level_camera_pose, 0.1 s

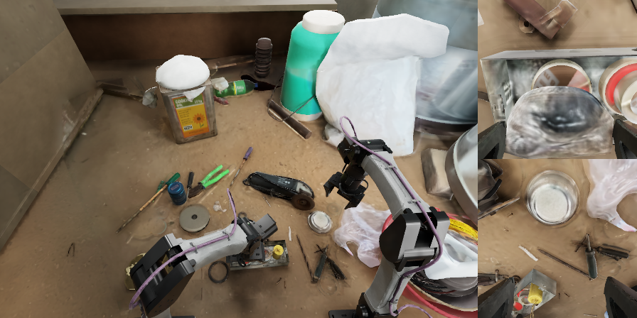R 342 715 411, -8 99 -8, 72 0 -69, 65. L 16 845 268, -2 99 12, 100 1 7, 76. Camera 916, 0 77 64, 100 1 0
R585679353492599492572500431065 L504711317498599512600501507076

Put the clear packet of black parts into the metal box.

L505715318499599512600500507071
